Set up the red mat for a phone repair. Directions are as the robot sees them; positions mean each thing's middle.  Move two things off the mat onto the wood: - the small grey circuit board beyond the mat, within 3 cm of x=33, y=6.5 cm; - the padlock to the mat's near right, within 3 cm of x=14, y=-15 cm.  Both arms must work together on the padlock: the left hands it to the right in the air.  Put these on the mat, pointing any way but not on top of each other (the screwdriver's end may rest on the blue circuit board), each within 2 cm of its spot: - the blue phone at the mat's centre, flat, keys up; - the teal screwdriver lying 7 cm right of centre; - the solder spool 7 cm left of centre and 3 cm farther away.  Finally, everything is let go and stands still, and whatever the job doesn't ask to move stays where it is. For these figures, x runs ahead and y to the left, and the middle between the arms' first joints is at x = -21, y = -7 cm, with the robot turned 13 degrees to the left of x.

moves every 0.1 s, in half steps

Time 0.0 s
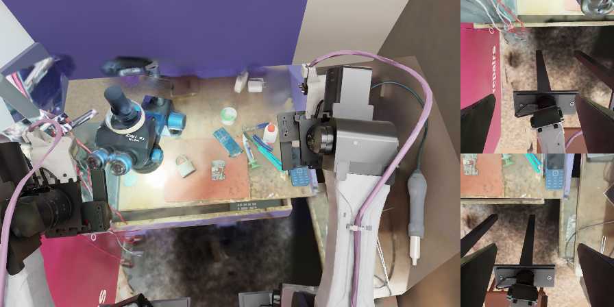C566 R537645318497587549600500506087 L430647290499588547600497506087

R482518505502502500474
R465536510502502500474
R451550515502504500485
R449550519504508500500
R451548519504510500500
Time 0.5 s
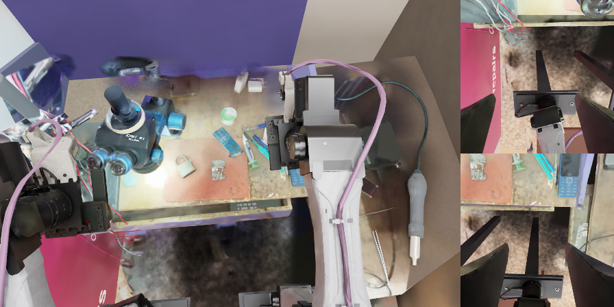C566 R529654321495587549600501509061 L430647290499588547600497506087

R455550519502510500500
R457552521500510498500
R457554523500510498500
R467542520500510498500
R467550520496510498500
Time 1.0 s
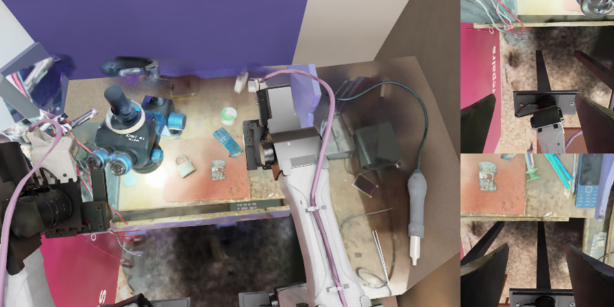C566 R519665326496587549600501507061 L430647290499588547600497506087

R460556526498510498500
R452566527498508498500
R467552518496508498500
R467550518498508498500
R460550526502508498500
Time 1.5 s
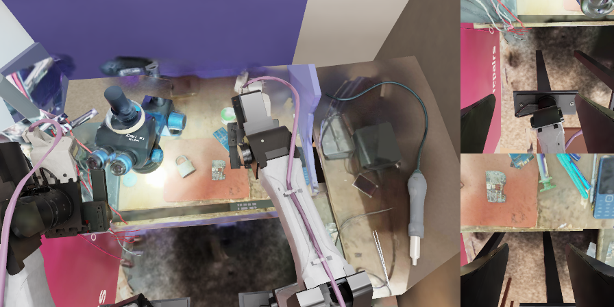C566 R510676330497587549600501505061 L430647290499588547600497506087

R450560525502508498500
R451566523500508498500
R450566525500510498500
R452562525500510498500
R455566523500508496500
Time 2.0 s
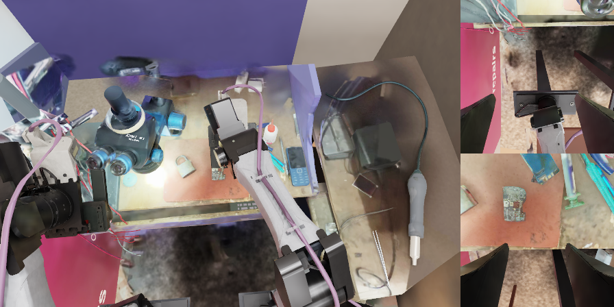C566 R498689336498587549600501503061 L430647290499588547600497506087

R457568521502508496500
R461566520502508496500
R475548513500508496500
R485542511500508498500
R489538511504506500500
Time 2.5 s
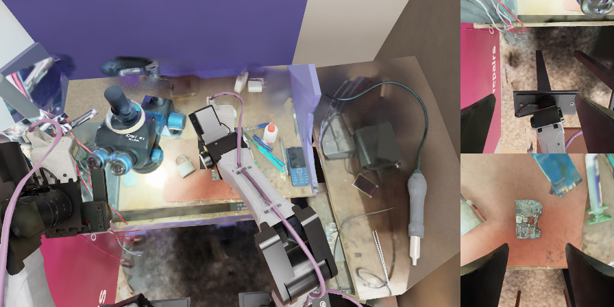C566 R492699339499587550600501501061 L430647290499588547600497506087

R489542509
R492542504
R492534504
R492528506
R494520504
